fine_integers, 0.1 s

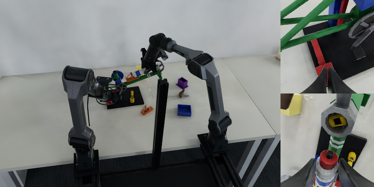R 408 -37 192, 28 20 -94, -91 -24 -33, 30. L 339 171 82, 63 -22 -74, -33 -94 0, 0. Camera -688 184 1000, 74 -13 -66, -16 -99 2
40791,-3729,19154,-22350,16912,-1577,3037,33913,17118,8225,27824,-4767,10722,0

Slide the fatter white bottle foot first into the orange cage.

40892,-3069,18780,-22376,16832,-1570,0,33912,17118,8220,27804,-4750,10739,0
